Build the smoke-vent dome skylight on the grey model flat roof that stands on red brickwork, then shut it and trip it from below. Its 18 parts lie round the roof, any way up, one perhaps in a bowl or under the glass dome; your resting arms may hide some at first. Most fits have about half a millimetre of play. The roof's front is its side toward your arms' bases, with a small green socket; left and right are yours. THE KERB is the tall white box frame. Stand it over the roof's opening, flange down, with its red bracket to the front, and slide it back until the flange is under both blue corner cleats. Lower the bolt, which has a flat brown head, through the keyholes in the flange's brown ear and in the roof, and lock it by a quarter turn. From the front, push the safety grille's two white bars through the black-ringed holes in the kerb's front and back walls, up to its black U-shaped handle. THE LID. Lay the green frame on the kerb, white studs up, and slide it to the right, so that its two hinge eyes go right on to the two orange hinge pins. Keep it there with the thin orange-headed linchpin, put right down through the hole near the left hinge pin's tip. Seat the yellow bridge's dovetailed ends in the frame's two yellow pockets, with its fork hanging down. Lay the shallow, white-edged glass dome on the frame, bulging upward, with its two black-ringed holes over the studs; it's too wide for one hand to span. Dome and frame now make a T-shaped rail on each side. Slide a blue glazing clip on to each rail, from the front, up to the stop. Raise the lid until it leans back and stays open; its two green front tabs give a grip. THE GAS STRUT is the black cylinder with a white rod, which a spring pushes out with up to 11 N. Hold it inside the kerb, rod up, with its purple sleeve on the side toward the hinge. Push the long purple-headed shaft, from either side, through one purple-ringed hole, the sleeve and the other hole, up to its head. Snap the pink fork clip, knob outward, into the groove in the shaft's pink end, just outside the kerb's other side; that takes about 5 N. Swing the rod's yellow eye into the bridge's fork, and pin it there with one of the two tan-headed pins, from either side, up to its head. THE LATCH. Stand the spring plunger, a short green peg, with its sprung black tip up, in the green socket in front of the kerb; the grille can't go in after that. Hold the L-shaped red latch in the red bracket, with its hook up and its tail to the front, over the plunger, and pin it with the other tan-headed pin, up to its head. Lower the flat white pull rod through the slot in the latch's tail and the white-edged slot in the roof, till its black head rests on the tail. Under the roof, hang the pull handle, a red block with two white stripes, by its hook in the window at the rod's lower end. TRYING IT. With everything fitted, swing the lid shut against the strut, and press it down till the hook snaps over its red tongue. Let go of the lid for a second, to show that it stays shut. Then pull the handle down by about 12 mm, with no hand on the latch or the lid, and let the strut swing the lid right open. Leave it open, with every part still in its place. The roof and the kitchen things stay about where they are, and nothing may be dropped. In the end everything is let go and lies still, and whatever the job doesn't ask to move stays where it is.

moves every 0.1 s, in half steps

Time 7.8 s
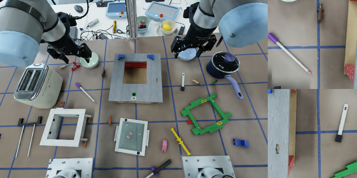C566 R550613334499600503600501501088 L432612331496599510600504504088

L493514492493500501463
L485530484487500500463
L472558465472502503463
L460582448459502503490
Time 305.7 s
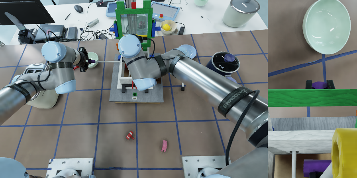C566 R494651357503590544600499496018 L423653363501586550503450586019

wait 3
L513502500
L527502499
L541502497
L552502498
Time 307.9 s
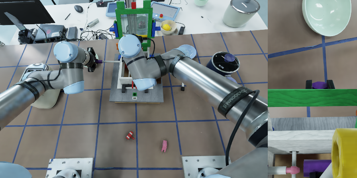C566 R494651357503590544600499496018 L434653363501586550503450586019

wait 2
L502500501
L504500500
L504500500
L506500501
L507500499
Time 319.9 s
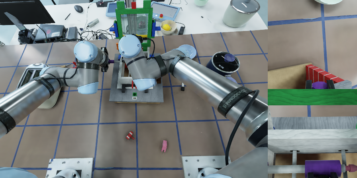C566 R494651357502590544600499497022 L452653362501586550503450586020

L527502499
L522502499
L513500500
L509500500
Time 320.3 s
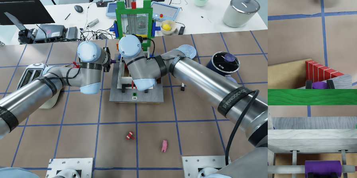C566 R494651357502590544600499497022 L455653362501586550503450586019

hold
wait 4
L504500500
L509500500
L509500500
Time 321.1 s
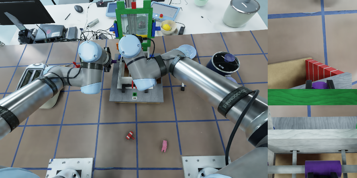C566 R494651357502590544600499497022 L456653362501586550503450586019

L507500499
L504500500
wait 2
L503500499
L504500500500498500490
L504500500
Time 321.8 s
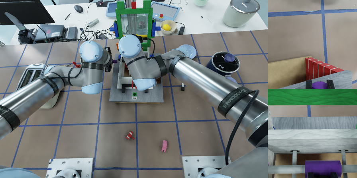C566 R494651357502590544600499497022 L457653362501586550503450586020

L507500499
L507500499
L507500499
L506500501
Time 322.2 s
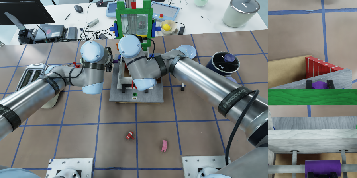C566 R494651357502590544600499497022 L458653362501586550502450586020

L506500501
L506500501
L506502501
L506502501
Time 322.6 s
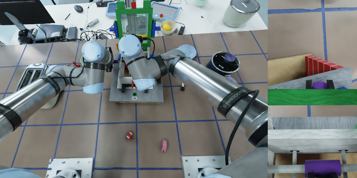C566 R494651357502590544600499497022 L459653362501586550502450586020

L507502499
L509500500
L507500499
L500500500
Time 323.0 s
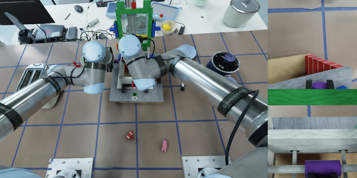C566 R494651357502590544600499497022 L459653362500586550502450586019

L500500500
hold
hold
L498500499500500500514
L498498499500500500507
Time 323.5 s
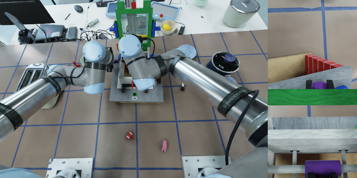C566 R494651357502590544600499497022 L459653362501586550502450586019

L487500500500500500507
L473500501500500500507
L464500501
L460498501
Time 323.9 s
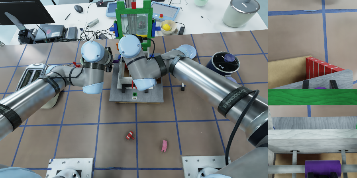C566 R494651357502590544600499497022 L457653362500587550502450587026

L469496501
L478496501
L487498500
L493498501
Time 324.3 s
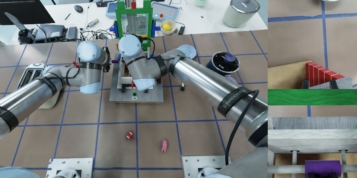C566 R494651357502590544600499497022 L454653362500586550502450586026

L496498500
hold
hold
hold
hold
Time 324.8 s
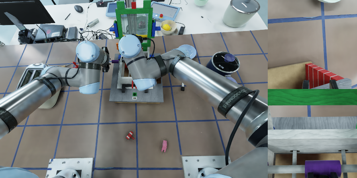C566 R494651357502590544600499497022 L453653362501586550502450586026

L504500500500500500479
L507500499500500500479
L509500500500500500479
L509500500
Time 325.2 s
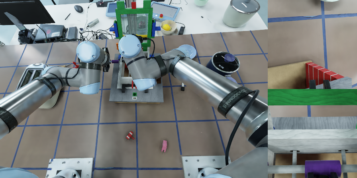C566 R494651357502590544600499497022 L454653362501586551502449586008

L509500500500500500494
L506502501
L506502501
L506502501
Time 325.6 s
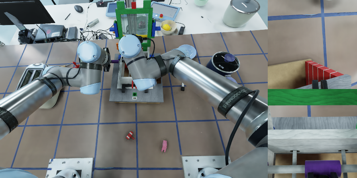C566 R494651357502590544600499497022 L455653362501586551502449586005

L508502502
L508504502
L509504500
L509504500
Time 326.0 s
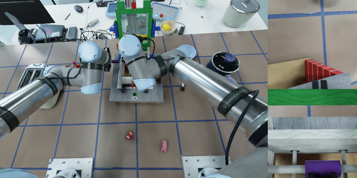C566 R494651357502590544600499497022 L456653362501586551502449586005

L509504500
L508504502
L508504502
L508502502
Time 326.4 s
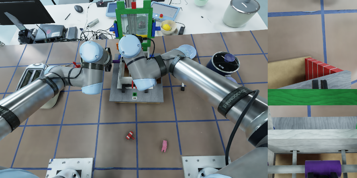C566 R494651357502590544600499497022 L457653362501586551502449586005

L506502501
L507502499
L507504499
L509504500
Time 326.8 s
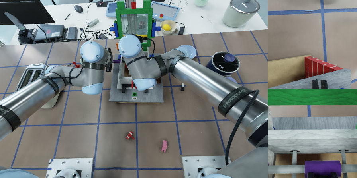C566 R494651357502590544600499497022 L458653362501586551502449586005

L509504500
L508504502
L508504502
L508504502
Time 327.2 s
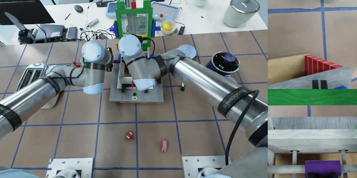C566 R494651357502590544600499497022 L459653362501586551502449586005

L508504502
L507502499
L507502499
L507502499
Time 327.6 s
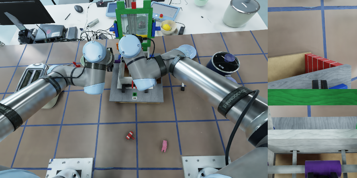C566 R494651357502590544600499497022 L460653362501586551502449586005

L508502502
L508504502
L508504502
L508504502
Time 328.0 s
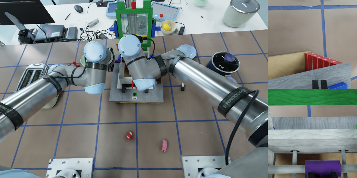C566 R494651357502590544600499497022 L460653362501586551502449586005

L509504500
L500500500
hold
L498500499
L496500500
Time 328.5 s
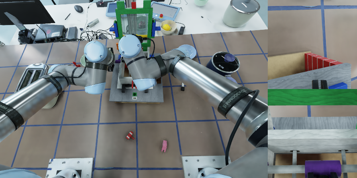C566 R494651357502590544600499497022 L461653362500586551502449586005

hold
hold
hold
hold
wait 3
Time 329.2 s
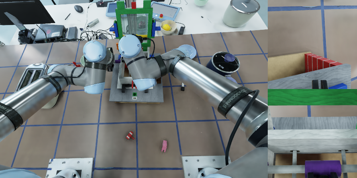C566 R494651357502590544600499497022 L460653362501586551502449586005

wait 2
L501498498
R500498500
hold
R500500500 L502500501
R499484493 L491492496
R499468484 L482486492
R499444473 L476464480
R497426463 L471444467
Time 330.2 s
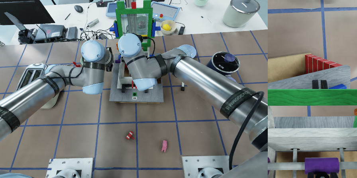C566 R494649356502590544600499497022 L459651361501586551502449586005

R503410460499506502500 L446438459496494500495
R509402456496510503500 L422436455488488501514
R539406450489534510500 L386436442480480500500
R566410444482554516500 L358436432474474499500
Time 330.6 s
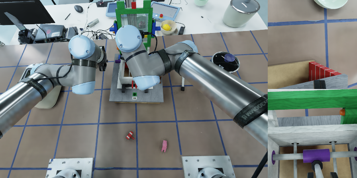C566 R495638351503590543600500494022 L452644356499588548500452588001

R597428433475582521500 L337436413470470497500
R624444423468602525500 L324432398467466496490
R500500500500500500500 L500500500500500500500
R500500500500500500500 L500500500500500500500
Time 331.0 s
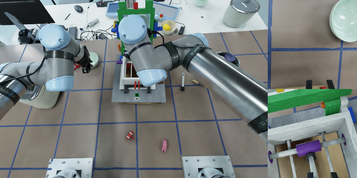C566 R500633347504593537597504477023 L434637347495593537489463592019

R492500507504492497500 L533512520506506501500
R490502507504492497500 L521508512504504502513
R492504503 L506506505502502501514
R495504502 L503504504500500500514
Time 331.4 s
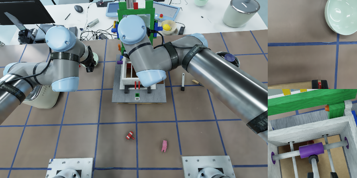C566 R499633347504592538598504480022 L438638349496592540492460591006

R497504501 L501504503500500500514
R497504501
R499504502
hold
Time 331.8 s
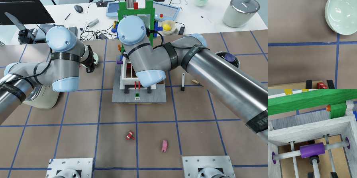C566 R499633348504592538598504481022 L438638349496592540492460591019

hold
hold
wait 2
R501498498500500500514
R501498498500500500514
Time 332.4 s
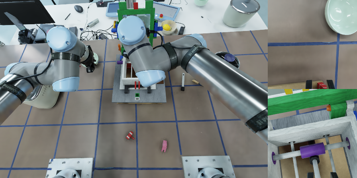C566 R499633348504592538598504481022 L438638349496592539492460591019

R501498498500500500514
R500500500500500500514
R500480500
R500462500
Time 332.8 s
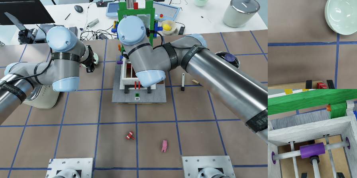C566 R499633348504592538598503481037 L438638350496592540492460591019

R501434498500502500500
R501410498499504502500
R517418483492526507500
R532432469484546515500
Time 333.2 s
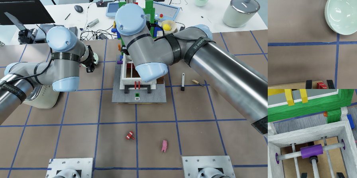C566 R499625347505593537597504477037 L438638350496592540492460591019

R553462447477574520500
R570484431470598526500
R580512414466616526500
R585532403462628524500
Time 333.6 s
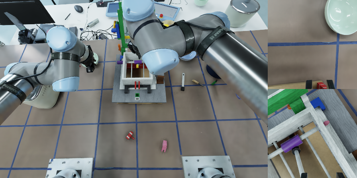C566 R507622339506597524582508444037 L438638349496592540492460591019

R586548390462636520500
R588564382460640515500
R584572376461642508500
R580576372462642502500
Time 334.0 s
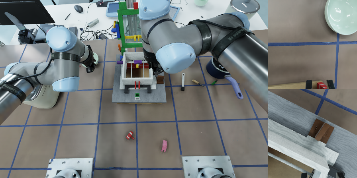C566 R516628328507600506544502410037 L438638349496592540492460591019

R575582367460642495500
R570584363460642490500
R566588359458642485500
R563590355458640481500
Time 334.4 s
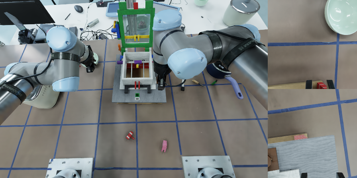C566 R526639310506598482479484403037 L438638349496592540492460591019

R558592353459640474500
R551596352457638469500
R545598351455636464500
R541602351455634459500
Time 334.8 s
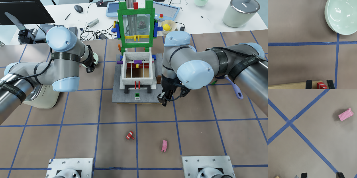C566 R532651292501593463429475435037 L438638349496592540492460591019

R534602357454626457500
R528604363455618455500
R522598376459606456500
R517592387461594460500
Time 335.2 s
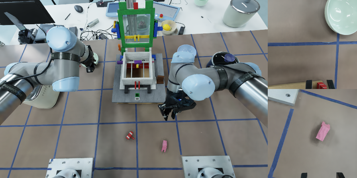C566 R536662277495586449405481477037 L438638349496592540492460591019

R512586404466578464500
R508580420470566469500
R506570439477550474500
R503560455482536481500
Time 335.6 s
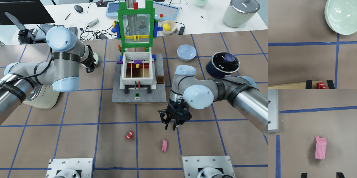C566 R537673265489579439401496512037 L438638349496592540492460591019

R502542472488524488500
R501528483493514492500
R502516492497508496500
R500510496
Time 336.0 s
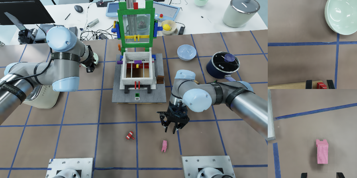C566 R538676262488577437402500520037 L438638349496592540492460591019

R500506500
hold
hold
hold
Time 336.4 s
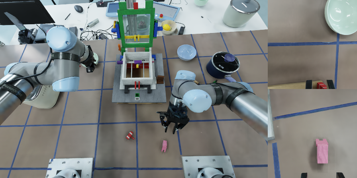C566 R538677262487577438402501521037 L438638349496592540492460591019

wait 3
R497510488
R491522476
R483544457
R477562441499502502500
R475570431
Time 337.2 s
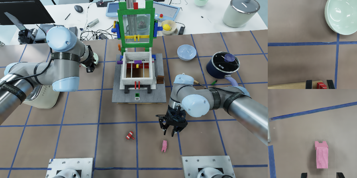C566 R536682258487577438402500521037 L438638349496592540492460591019

R475572426
R477570430
R481566436
R485558447
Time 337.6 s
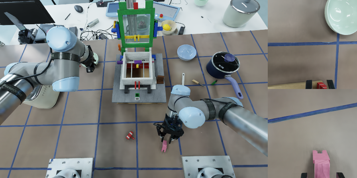C566 R533690250486577437402500522037 L438638349496592540492460591019

R488548455
R492534470
R494520480
R496512489
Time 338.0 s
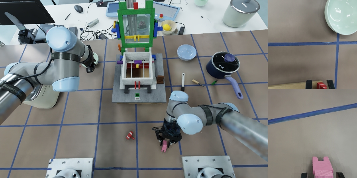C566 R532695246486577437402500522037 L438638349496592540492460591019

R498506495
R499502497
hold
hold
hold
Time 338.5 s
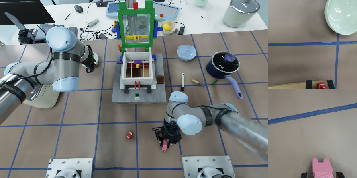C566 R532695245486577437402500522037 L438638349496592540492460591019

R500500500498500499464
R500498500498500499464
R500500500498500499464
hold
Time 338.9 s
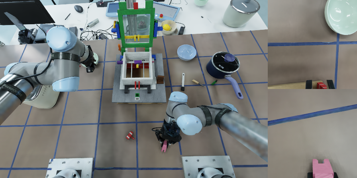C566 R532695245486576437402500522020 L438638349496592540492460591019

R501500503500500500478
R501500503500500500482
R501500503502500501482
R500500500502500501482
R500500500
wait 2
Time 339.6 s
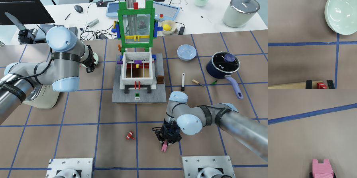C566 R532695246486577437402500522018 L438638349496592540492460591019

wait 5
R500482500 L500484500
R500464500 L500466500
R499438502 L504434502501504503500
R500416504 L508402506503506504500
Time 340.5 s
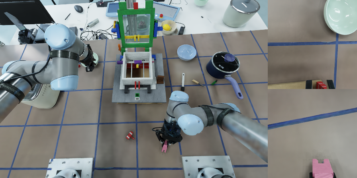C566 R532692245486576437402500522018 L438635350495592539492460591019

R504414524508486511490 L543380522511526518500
R509416542515472520490 L574366536521544532500
R518428570527450532490 L619376547532564550500
R526440591537432544490 L654388552539580562500
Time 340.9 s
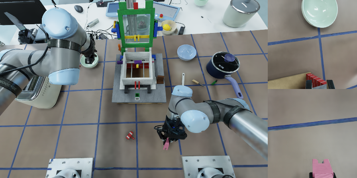C566 R533682249486579440401492511018 L445621353492588547511454588019

R534454613544414552490 L683412543543586573500
R538464626549400556490 L702426530548588577500
R544472637552390555490 L714444505549584580500
R548476644553384551490 L720454483551580579500
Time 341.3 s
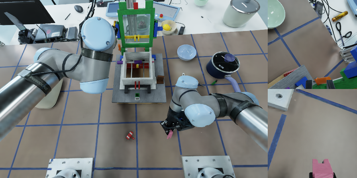C566 R537678263489587451409471470018 L468612358487574567556450566019

R552478648553378547490 L716470453551574579500
R555478651553374542490 L713484427550568576500
R559476653552372535490 L699498399550560574500
R563476653550370530490 L689510378549554571500
